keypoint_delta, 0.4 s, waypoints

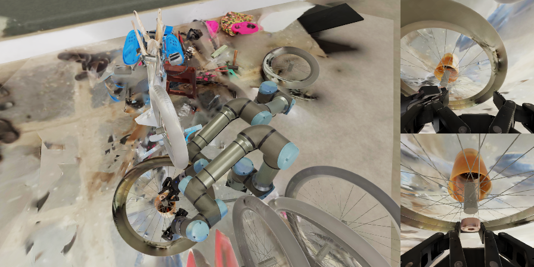R -200 1372 439, -70 65 -29, 38 0 -93, 39. L -146 1279 283, -47 84 27, -51 -1 -86, 87. Camera 1590, 0 86 52, 100 0 0

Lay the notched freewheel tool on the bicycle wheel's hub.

R500520497515500464486500536 L500500500498500496503500503
